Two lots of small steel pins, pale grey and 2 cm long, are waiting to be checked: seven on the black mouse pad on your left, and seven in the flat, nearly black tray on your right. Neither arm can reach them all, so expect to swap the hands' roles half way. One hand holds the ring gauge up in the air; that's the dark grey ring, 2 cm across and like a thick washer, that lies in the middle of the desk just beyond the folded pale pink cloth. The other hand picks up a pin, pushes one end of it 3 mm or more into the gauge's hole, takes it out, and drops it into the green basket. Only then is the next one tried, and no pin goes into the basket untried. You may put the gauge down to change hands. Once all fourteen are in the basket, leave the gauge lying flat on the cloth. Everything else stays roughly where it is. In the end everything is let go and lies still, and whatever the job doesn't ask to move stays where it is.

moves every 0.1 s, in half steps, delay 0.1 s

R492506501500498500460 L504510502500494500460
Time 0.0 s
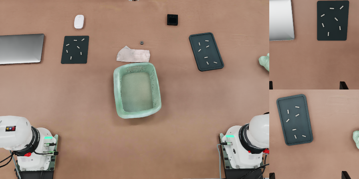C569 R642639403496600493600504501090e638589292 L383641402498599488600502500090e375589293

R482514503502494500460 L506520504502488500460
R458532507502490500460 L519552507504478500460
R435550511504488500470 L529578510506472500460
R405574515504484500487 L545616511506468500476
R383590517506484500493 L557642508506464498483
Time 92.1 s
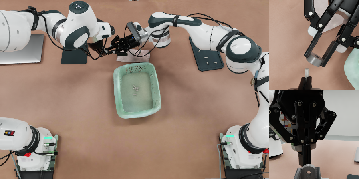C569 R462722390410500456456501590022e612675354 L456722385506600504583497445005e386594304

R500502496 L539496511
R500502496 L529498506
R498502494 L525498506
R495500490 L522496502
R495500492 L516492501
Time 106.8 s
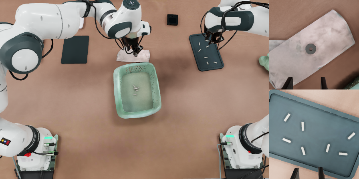C569 R604726408501600500548500412030e617597308 L496737398499600500578501437042e407623332

R498498496 L500496506
L498492502
R504502506 L498494500
R504504506 L496496496
R504504506 L496496496
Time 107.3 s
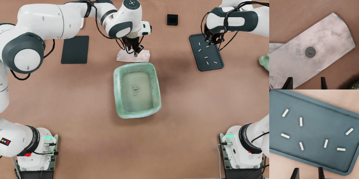C569 R603725406499600500548501412030e619595306 L497738399499600500578500437042e408624333

R504504506 L496496496
R504504506 L496496496
R504504506 L496496496
R504504506 L496496496
R502504506 L496496496
R502504506 L496496496
R502502506 L496496496
R502502506 L496498496
R502500504 L498498496
hold
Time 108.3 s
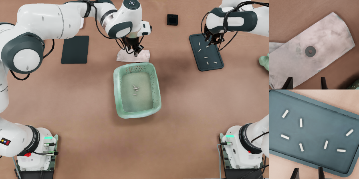C569 R603725406499600500548500412030e619596307 L497737399499600500578501437042e408623333

hold
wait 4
R506508504 L506510506
R511516509 L513520509
R524542528500502500500 L522548520
R532566546 L530578532
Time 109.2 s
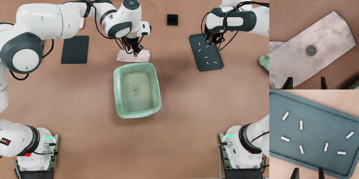C569 R605726407500600500549500413030e618597308 L496737399499600500578501437042e408624333

R539598561 L535594536
R544624573500504502500 L537602535
R533628562 L534588530
R518622547500506500500 L530568526
R498596530 L524548522
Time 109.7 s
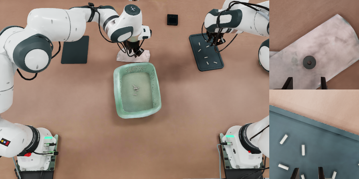C569 R614743415501600499548499412030e612605320 L498750401500600499578499437042e410631337

R487568519502504504500 L520534521
R483540513502504506500 L517528519
R485522509503504508500 L515526517
R489512509503504508500 L515528517
R491510509503504508500 L515532517
